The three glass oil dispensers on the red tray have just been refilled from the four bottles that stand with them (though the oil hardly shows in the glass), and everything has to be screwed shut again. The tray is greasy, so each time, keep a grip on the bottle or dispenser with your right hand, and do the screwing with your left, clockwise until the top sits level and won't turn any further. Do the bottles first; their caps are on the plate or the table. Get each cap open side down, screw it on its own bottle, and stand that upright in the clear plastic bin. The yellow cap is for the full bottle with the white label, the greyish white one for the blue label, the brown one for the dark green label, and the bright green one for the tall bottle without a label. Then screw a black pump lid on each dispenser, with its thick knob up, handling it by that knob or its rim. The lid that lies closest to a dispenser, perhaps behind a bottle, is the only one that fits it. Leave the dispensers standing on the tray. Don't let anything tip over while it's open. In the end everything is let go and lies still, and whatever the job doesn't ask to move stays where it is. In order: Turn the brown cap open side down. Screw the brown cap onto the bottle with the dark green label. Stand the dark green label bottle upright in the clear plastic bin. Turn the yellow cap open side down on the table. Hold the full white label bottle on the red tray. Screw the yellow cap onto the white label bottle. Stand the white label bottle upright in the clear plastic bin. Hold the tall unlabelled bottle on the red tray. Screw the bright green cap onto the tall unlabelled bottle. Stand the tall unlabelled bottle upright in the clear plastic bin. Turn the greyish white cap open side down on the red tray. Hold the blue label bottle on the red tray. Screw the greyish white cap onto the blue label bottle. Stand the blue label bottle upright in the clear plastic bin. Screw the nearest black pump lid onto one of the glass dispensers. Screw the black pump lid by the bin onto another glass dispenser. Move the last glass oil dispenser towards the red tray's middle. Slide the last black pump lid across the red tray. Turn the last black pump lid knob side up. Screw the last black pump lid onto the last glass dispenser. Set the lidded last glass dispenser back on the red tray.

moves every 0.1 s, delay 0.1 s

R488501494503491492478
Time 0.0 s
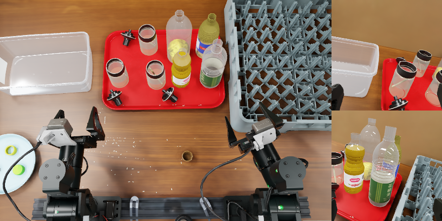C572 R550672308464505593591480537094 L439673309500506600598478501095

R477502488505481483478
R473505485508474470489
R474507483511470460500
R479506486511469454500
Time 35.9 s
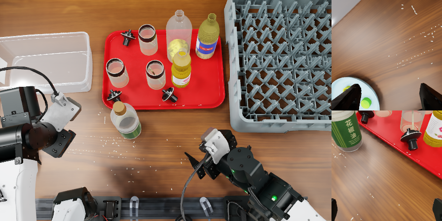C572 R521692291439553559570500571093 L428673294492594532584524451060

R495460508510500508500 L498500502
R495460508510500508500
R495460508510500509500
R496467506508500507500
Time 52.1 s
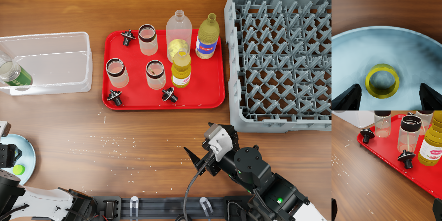C572 R520682293436544563570499571093 L375715287505597525600497493060

L498505507
L498503505
L498501505
L498500504
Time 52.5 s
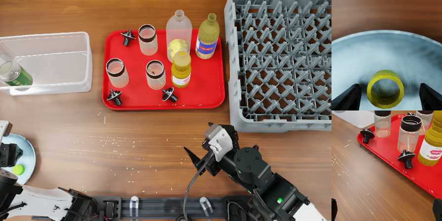C572 R520682293436544563570499571093 L375717288504597525600497493060

L498500504
L498500504
L498500504
L499500503
L498500501
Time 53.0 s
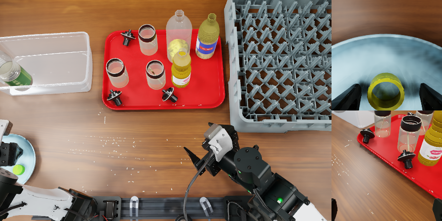C572 R520682293436544563570499571093 L375717288504597525600498493060

hold
hold
hold
hold
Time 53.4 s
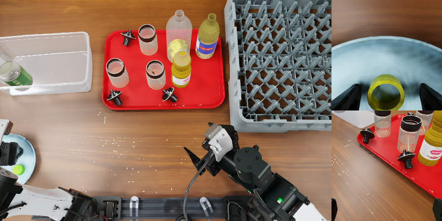C572 R520682293436544563570499571093 L375717289504597525600498493060

R491499493495493504476 L499499500500500501460
R481498485491485508476 L499499501501500501460
R474490488484481516488 L500499501501500501461
R472483494477480522500 L501499500500500500470
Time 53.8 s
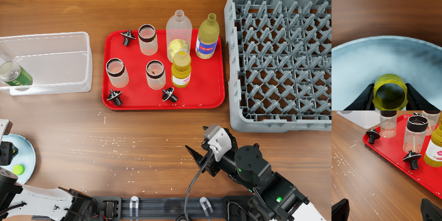C572 R518682293431543558566504575070 L374717289503597525600499493031

R474474509470482529500 L501499500500500500470
R475469519466483533500 L501499500500500500470
R476468526463484535500 L500493499
R477468529461485536500 L498488499501498501490
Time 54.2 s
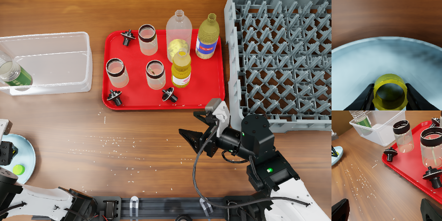C572 R512674303416532543553539575070 L374717289503597525600499493031

R479470528469485531500 L503476501500495499490
R482472527475486527500 L507464504499491498490
R488479518485489519500 L520454513498488494490
R492486512491491512500 L531450521496485490490
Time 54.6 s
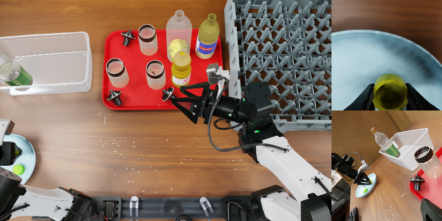C572 R506662317405508529527565571070 L380713288510597521600490497031

R496494504494494506500 L549453527493485484490
R498498502496496503500 L559457531492484480490
R500502500496498501500 L566458534492484477490
R501503500497498501500 L569458535492483475490
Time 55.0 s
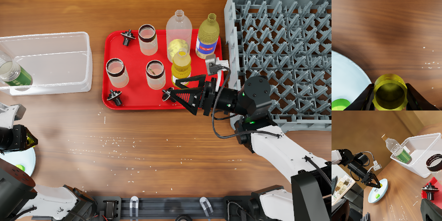C572 R504659319403501524518569570070 L400701293530595508595469509031

R501503501497499500500 L571457536492482474490
R501504501497499500500 L573458536491482472490
R501503501 L575458536489482471490
R500502501 L576458536487482469490
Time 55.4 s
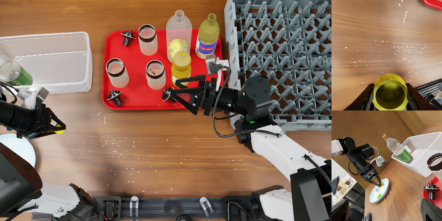C572 R504659320403501523517571569070 L425689300554584499581448525031

L577457536485482468490
L578455535484482467490
L577454534481481467490
L577452533479481466490
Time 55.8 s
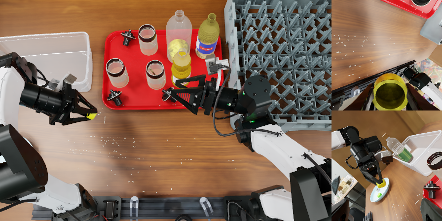C572 R504659320403501523516571568070 L451678308576564493560433544031

L574453530475481468490
L571454527472483470490
L563460523471485474490
L556465518470487478490
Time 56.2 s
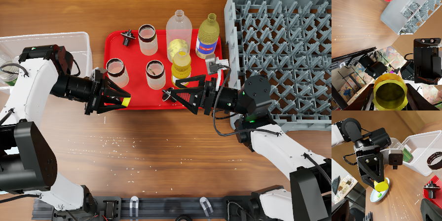C572 R504660320403501523516571568070 L476669314591540491536432564031

L544472513479491482490
L535476505485495485490
L522477501495498488490
L515480500501500491490
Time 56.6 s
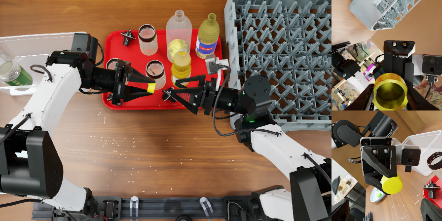C572 R504660320403501523516571568070 L491665321597526495521433571031

L507485497501500494490
L503488495499501495490
L501489494499501496490
L500489495500501496490
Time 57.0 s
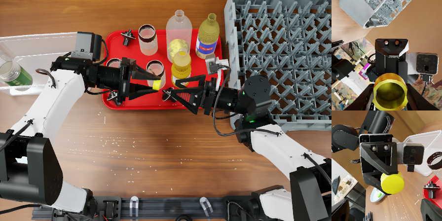C572 R504660320403501523516571568070 L494663322597522496518431570031

L500489495501501497490
L500489495501501497490
L500490496501501497490
L500493498
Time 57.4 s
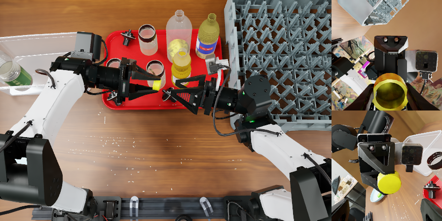C572 R504660320403501523516571568070 L494662321598521496518432571031

L500496499
hold
hold
hold
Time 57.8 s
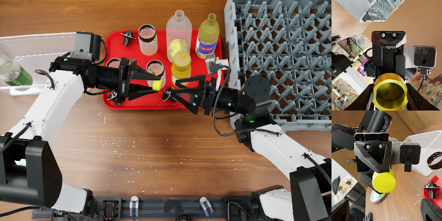C572 R504660320403501523516571568070 L494661320598519495517431571031

hold
R499500501
R497499503500502500500
R491499504
R487498505500503500500
R480499505
R477499505500502501500
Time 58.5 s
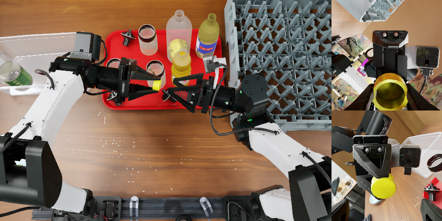C572 R502659321403501523517571568070 L494661320598519495517431571031

R477500504500501501500
R480500503
R485498502501500500500
R489497501
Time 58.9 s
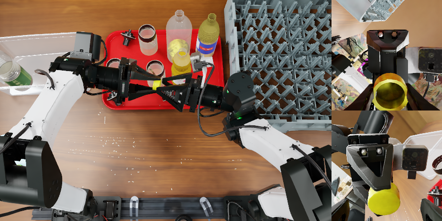C572 R494660321402501522516572568070 L494661320598519495517431570031

R494497501
R496500500
R497501500
R497501500
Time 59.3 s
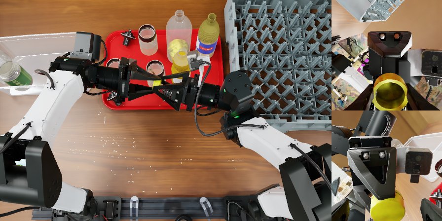C572 R494659322402501522516571568070 L494661320598519495517431570031

R497501500
R497501499
R498501500
hold
hold
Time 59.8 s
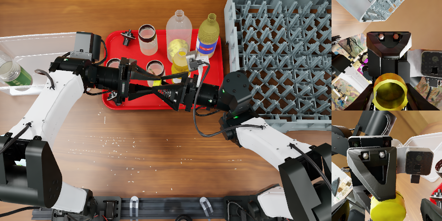C572 R493659322403501522516571568070 L494661320598519495517431570031

hold
hold
R500500499500500500460
R500500499500500500460
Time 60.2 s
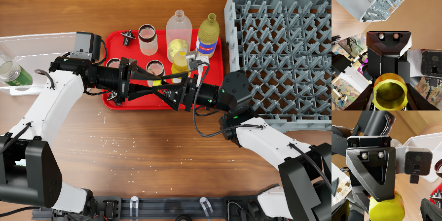C572 R493659322403501523517571568060 L494661320598519495517431570031

R500500499500500500460
R500499499500499500468
R500499498500499500470
R500499498500499500470
